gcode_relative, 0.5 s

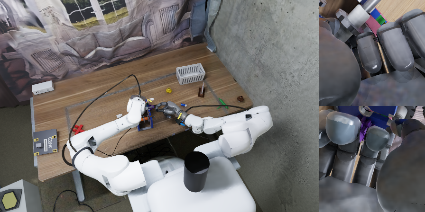R 478 -54 133, 22 96 -15, -81 27 53, 0, tips -40 -162 224, -40 -167 224, -8 -128 156, 13 -124 144, 20 -139 139. L 511 28 122, -9 16 -98, 99 -5 -10, 17, tips -50 158 222, -50 183 223, -16 144 139, 0 148 130, 17 150 127. Camera -195 170 1238, 52 -19 -83, -34 -94 0

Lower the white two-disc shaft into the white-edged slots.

T2 G91 G1 X0.3 Y0.4 Z-11.8 A0.0 B0.0 C0.0 S0.0
